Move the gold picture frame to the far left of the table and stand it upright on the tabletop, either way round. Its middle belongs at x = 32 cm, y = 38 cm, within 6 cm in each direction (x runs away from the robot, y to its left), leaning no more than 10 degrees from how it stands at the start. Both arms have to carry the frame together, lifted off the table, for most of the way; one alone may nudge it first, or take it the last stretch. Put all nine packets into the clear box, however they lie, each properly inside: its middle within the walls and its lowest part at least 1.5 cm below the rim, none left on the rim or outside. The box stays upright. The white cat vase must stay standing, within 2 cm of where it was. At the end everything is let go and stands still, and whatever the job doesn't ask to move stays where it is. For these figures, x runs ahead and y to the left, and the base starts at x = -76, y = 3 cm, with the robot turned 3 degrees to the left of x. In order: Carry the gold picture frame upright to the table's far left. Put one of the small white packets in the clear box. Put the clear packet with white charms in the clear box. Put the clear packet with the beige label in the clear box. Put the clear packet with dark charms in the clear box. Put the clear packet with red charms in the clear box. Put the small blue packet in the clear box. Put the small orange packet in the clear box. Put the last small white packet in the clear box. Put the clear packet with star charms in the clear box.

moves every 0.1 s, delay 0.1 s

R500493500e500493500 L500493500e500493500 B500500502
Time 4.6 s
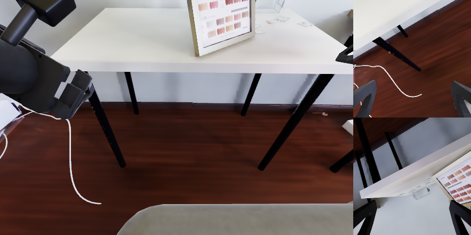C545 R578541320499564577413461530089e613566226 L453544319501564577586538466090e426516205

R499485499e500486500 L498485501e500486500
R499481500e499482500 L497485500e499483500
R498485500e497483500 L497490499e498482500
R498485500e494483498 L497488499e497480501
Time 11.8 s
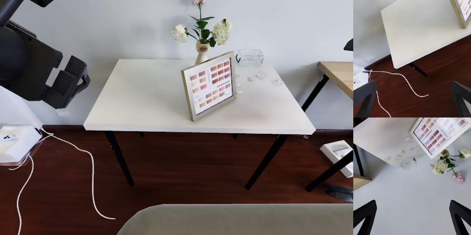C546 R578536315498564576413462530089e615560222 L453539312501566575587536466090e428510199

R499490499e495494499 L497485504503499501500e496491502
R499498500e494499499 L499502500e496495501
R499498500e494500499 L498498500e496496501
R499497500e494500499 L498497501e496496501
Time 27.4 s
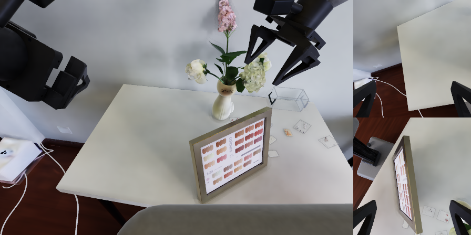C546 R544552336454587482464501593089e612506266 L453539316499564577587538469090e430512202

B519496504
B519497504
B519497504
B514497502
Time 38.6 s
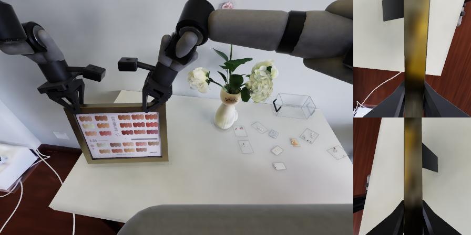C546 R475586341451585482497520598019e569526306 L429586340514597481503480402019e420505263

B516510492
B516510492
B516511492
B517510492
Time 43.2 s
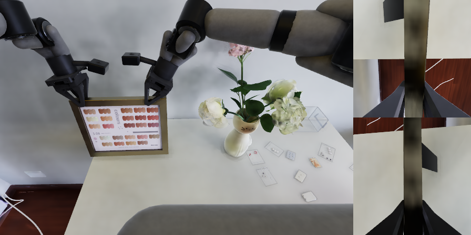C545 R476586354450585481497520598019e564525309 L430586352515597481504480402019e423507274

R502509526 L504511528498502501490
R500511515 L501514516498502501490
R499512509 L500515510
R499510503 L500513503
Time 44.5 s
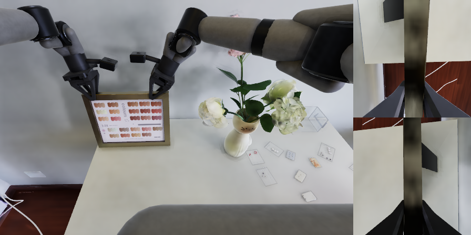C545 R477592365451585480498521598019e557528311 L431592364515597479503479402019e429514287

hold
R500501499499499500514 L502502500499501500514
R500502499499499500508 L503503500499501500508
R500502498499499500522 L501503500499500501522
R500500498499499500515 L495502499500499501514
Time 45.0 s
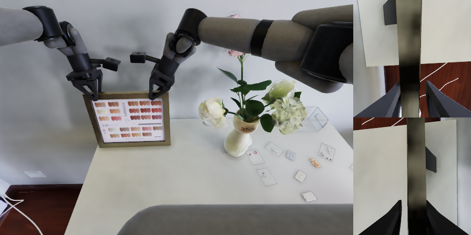C545 R477592366451585481498521598033e556528311 L433592365515597479501478402033e430514288

R500500499499499500528 L493502500500499501527
R500500500499499500520 L492502500499499501519
R500500500498500500529 L493502500499499501529
R500500499498500500520 L493502500499499501520
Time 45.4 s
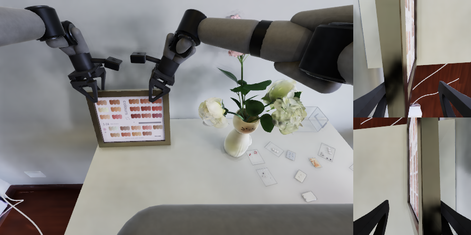C545 R477593367451585482499520598067e556528311 L434592366515597479500479402068e430514289

R500490499498499500514 L492497500499498501513
R500481500498499500505 L492490501e506493501
R500469500499499500507 L492480502500499501505e507489500
R501461497499499500506 L493471503
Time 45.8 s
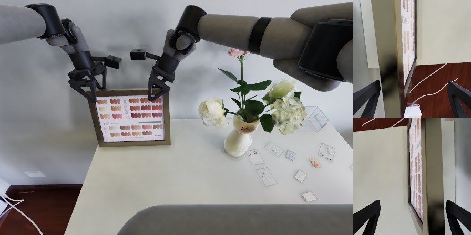C545 R477588368451585481499521598082e557525311 L433590366515596478501477403081e431512289

R505463477499499500505 L495468494501499501505
R508467459 L496471484
R513472450 L494476467
R518476448 L491480456499497501500
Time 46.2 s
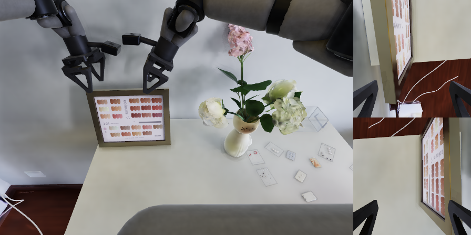C545 R477574354450584480497521598086e564519308 L436578361515597478498478402086e430506282

R518477445 L491480452500496501500
R516475445 L491479454501496501500
R514476450 L493481460501497501500e495480458
R513477454 L493484466501497500500e498484463
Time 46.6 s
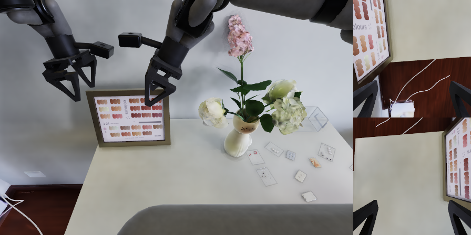C545 R481567334450584479497522598086e576514303 L436572345514596477499477403086e426498268

R511484466 L494487477
R508488476 L495490484
R505494490 L493496491
R503497495 L492500494
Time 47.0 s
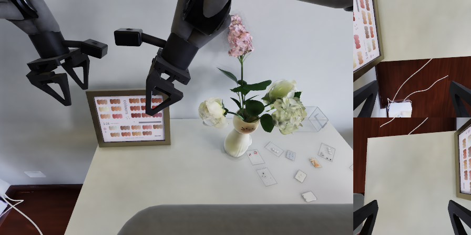C545 R484561322450584480497522598086e582511299 L437567336514597479499479402086e426495259

R501498497 L492501497
R501498497 L493502497
R502498497 L493502497
R502498497 L493502497
R501498497 L494501498
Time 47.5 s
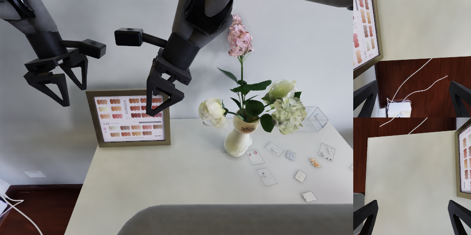C545 R484561322451585480498521598086e582511298 L436567336515597479501478402086e426494258

R500498498 L496500500
R500498498 L497500500
hold
hold
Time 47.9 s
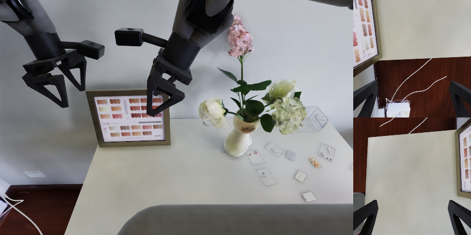C545 R484561322451585480498522598086e583511298 L435568336515597478501478402086e426495258

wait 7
B500495503
B499491507
B498486511
B497483511
B496481512
B496481512
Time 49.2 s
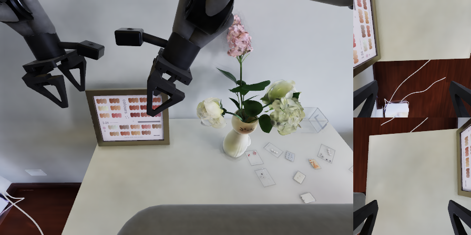C546 R490562320450585480498522598086e587512295 L441569334515597478500478402086e431496256

B495481512
L501498500 B495481513
B495481512
B495481512
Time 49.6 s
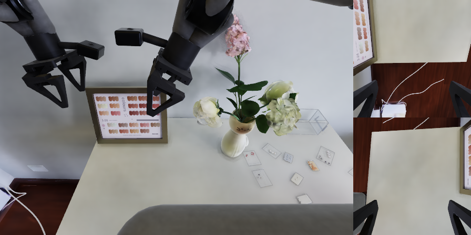C546 R489561318451585479496522598086e587511297 L440568331515597479503478403086e432495253

B496481512
B496481512
B496481513
B495482513
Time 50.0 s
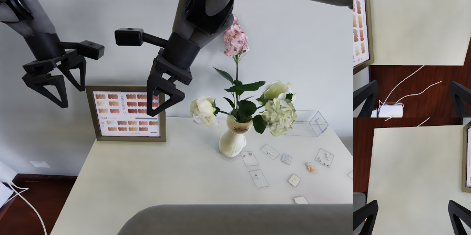C546 R486559319451585479497522598086e584509296 L437566332515597479502478402086e428493255

B495482512
B495482512
B495481512
B496481512
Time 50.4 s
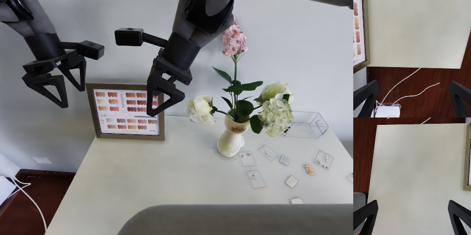C545 R489561320451585479496522598086e587511298 L439568333515597479503478403086e431495255

B496481512
B496481512
B495481512
B495481512
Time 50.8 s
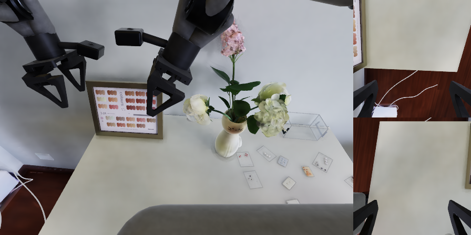C546 R490560317451585480497522598086e588510293 L441567330515597479502478402086e432494252

B495481512
B495482512
B495482513
B495482513
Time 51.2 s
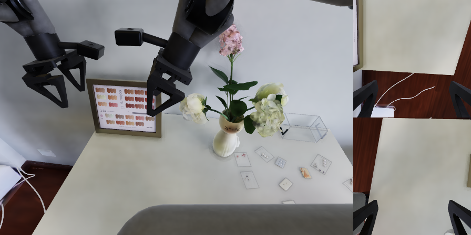C547 R486561319451585479495522597086e584511298 L436568332515597479504478403086e428495254

B496482513
B496481512
B496481512
B495481512
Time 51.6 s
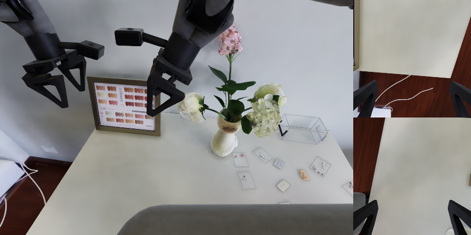C546 R488563314451585480497522598086e585513291 L438570327515597479502478402086e429497249

B495481512
B495481512
B495482512
B495482512
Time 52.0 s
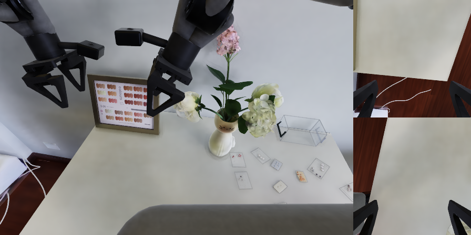C546 R486562322451585479496522598086e584512299 L437569335515597479503478402086e428496257

B495482512
B495482512
B495481513
B496481513
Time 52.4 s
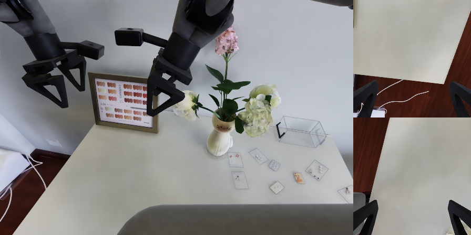C545 R489563318451585479496522597086e587512297 L439570331515597479503478403086e431496253

B496481512
B496481512
B496481512
B496481512
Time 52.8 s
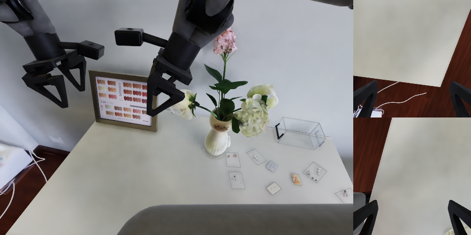C546 R488561318451585480497522598086e586510295 L439568332515597479502478402086e429495254

B496481513
B496482512
B496482512
B496482512
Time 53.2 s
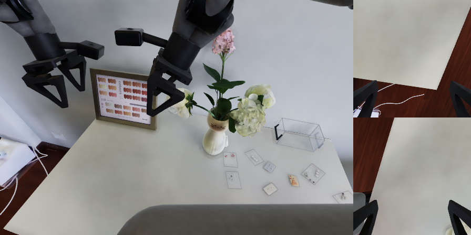C547 R485562319451585480497522598086e583512296 L436569333515597479502478402086e427496255

B496481512
B497481513
B497481513
B497481512
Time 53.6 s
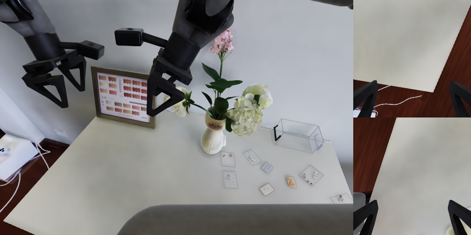C546 R483561316451585479496522598086e581511294 L434568329515597479503478402086e425495252

B497481512
B498486508
B499491505
hold
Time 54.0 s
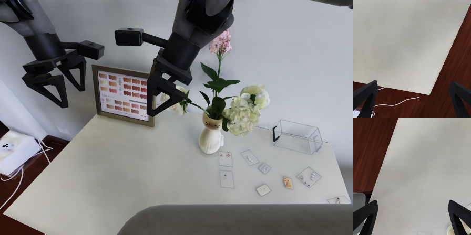C545 R487561321451585479496522598086e585510299 L438568334515597479503478403086e429494257

hold
hold
hold
R508504493501499499500
R517510485502497497500
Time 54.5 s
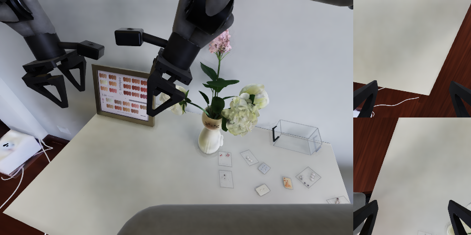C546 R489558314451585479496522598086e587507291 L439565328515597479502478402086e430491250

R530518475504496495490
R538524470505496494490
R543526465505495493487
R545527467506495493493
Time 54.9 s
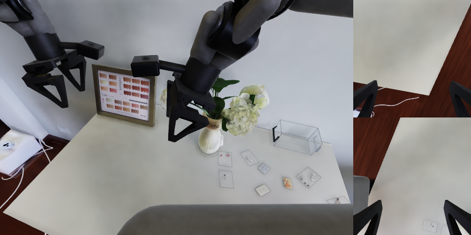C546 R501569303460590480489517598073e596508285 L438567331515597479502478402086e429494253

R547529467506495493489
R548530468505495493493e523478445
R550532475505494493491e512466435
R552529486508494492495
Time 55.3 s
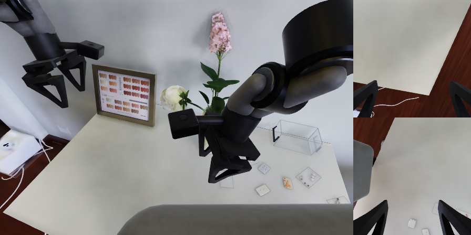C546 R521584288471594481482514597059e605504268 L438567331515597479502478402086e429494253

R551530499509494492494
R551534502507493492500
R550537511506493492500e500497480
R550538519506494492500e497497494
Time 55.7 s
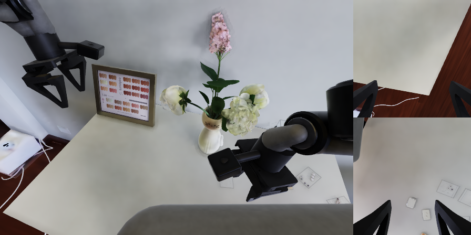C546 R541598288483598488473507596053e607500253 L438567331515597479502478402086e429494253

R548536530508493492500
R544536530507493493500
R544539527505494493500
R542540524504493494500
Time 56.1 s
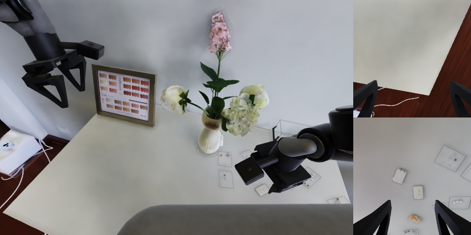C546 R560613300495600496465502594053e607502256 L438567331515597479502478402086e429494253

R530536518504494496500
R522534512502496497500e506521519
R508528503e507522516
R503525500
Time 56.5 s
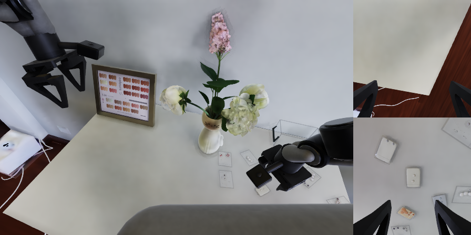C546 R569627306500600499459501591053e608508263 L438567331515597479502478402086e429494253

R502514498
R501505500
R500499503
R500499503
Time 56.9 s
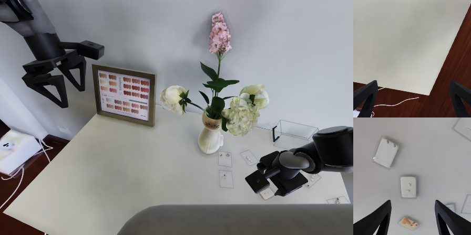C546 R570631304500600497460502592053e609511266 L438567331515597479502478402086e429494253

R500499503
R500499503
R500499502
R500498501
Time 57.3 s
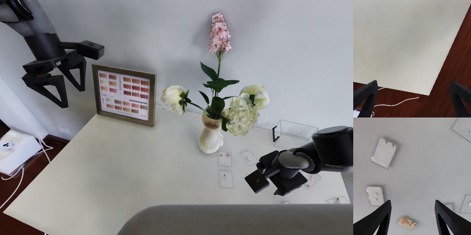C546 R570631304500600498460502591053e609511266 L438567331515597479502478402086e429494253

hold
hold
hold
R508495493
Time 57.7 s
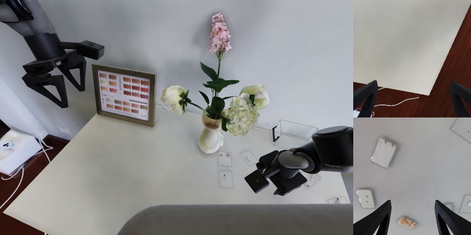C546 R570631305500600498459501591053e609511264 L438567331515597479502478402086e429494253

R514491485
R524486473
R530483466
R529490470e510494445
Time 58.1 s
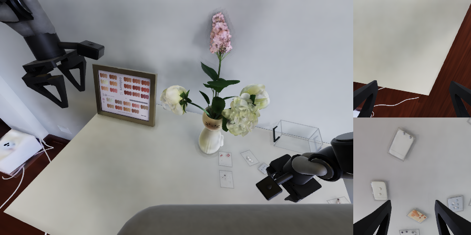C546 R578625295500600500458500591053e612506253 L439565328515597479502478402086e430491250

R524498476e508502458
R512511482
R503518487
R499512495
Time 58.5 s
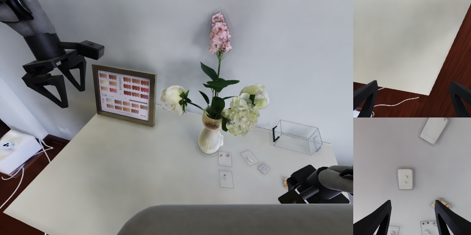C546 R584629291500600500459500591053e613508244 L438567331515597479502478402086e429494253

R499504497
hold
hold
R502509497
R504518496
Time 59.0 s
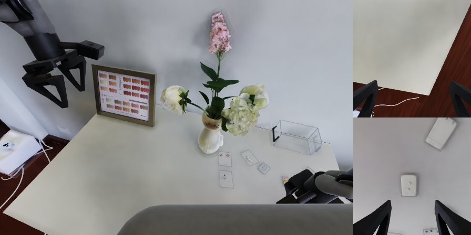C546 R584631290500600500459500591053e613510248 L438567331515597479502478402086e429494253

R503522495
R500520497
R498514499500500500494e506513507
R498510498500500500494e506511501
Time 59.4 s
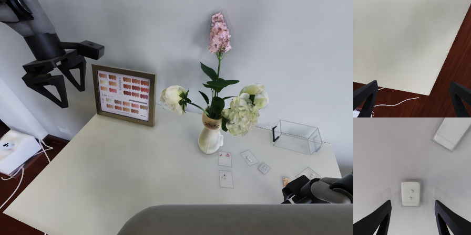C546 R585638290500600501459500591052e614513253 L438567331515597479502478402086e429494253

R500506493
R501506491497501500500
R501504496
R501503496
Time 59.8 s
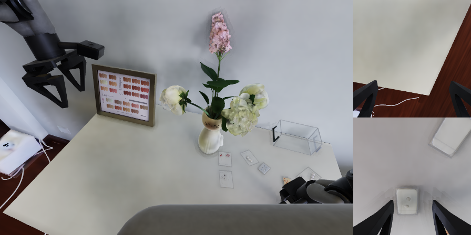C546 R584641290500600501459499591047e615516254 L438567331515597479502478402086e429494253

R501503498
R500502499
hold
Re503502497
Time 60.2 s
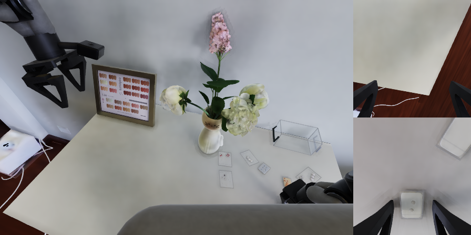C546 R585642289500600500459501591047e615517255 L438567331515597479502478402086e429494253

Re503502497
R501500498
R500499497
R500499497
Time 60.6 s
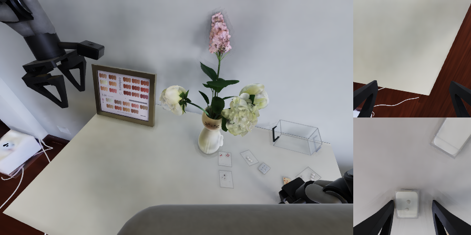C546 R585642290500600500459500591046e616518254 L438567331515597479502478402086e429494253

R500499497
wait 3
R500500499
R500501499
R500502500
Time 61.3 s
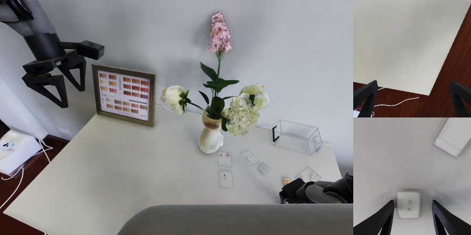C546 R585642290500600500459500591046e616518254 L438567331515597479502478402086e429494253

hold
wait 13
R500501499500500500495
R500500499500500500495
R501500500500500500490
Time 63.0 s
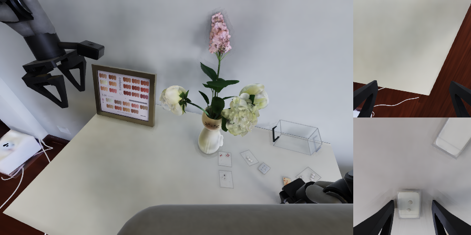C546 R585643290500600500459500591042e616518254 L438567331515597479502478402086e429494253

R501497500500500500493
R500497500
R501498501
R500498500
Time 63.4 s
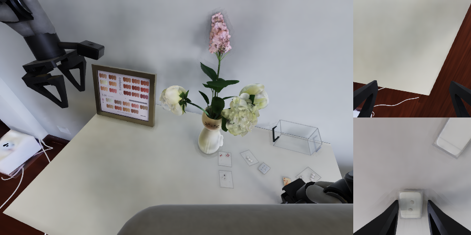C546 R585643289500600500460500591035e616518254 L438567331515597479502478402086e429494253

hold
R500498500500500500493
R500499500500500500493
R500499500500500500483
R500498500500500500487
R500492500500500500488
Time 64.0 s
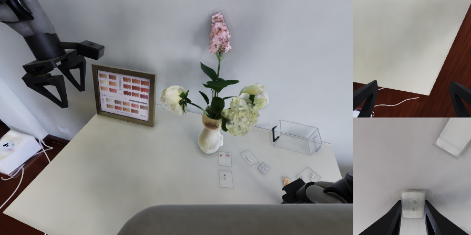C546 R585642289500600500460500591026e616517253 L438567331515597479502478402086e429494253

R500486501500500500489
R500472502500500500490
R501462502501500500490
R501473503
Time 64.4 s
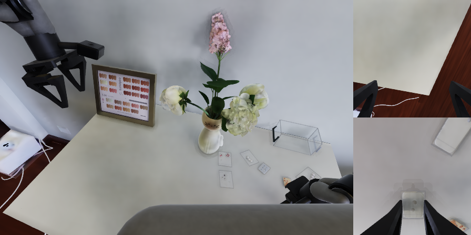C546 R584635289500600499459501591026e615514249 L438567331515597479502478402086e429494253

R503489503
hold
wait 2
R506497512500495499490
R511494524500491499490
